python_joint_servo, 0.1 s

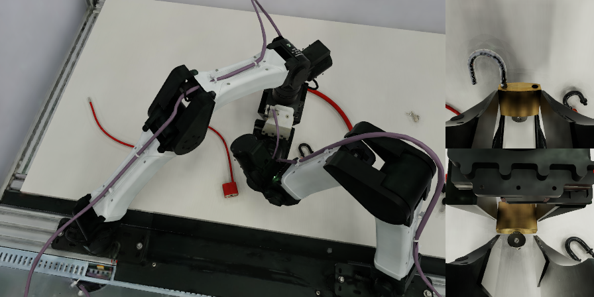R joints 60 112 44 33 63 31, 317 -44 47, 96 -12 -26, -12 -99 2, 37. L joints -46 142 128 -63 -10 -38, 362 -50 50, 30 -2 -95, -12 -99 -2, 48. Camera -197 6 867, 48 7 -87, 16 -99 1
right.servo_j([1.047, 1.957, 0.764, 0.571, 1.093, 0.548])
right.gripper.move(0.037)
left.servo_j([-0.804, 2.477, 2.237, -1.105, -0.182, -0.659])
left.gripper.move(0.048)

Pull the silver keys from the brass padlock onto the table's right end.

right.servo_j([1.045, 1.950, 0.757, 0.582, 1.081, 0.544])
right.gripper.move(0.000)
left.servo_j([-0.803, 2.466, 2.224, -1.092, -0.182, -0.658])
left.gripper.move(0.005)
